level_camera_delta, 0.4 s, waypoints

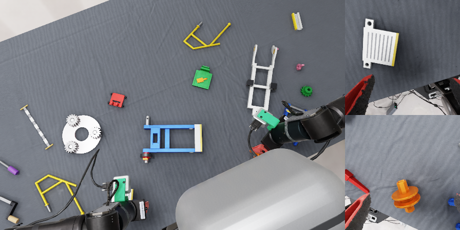R 286 802 117, -24 97 4, 67 13 73, 90. L -117 782 -80, 10 99 10, 99 -11 10, 79. Camera 923, 0 97 23, 100 0 0

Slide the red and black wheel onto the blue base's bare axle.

R491507488504493506500 L512508520507502500497
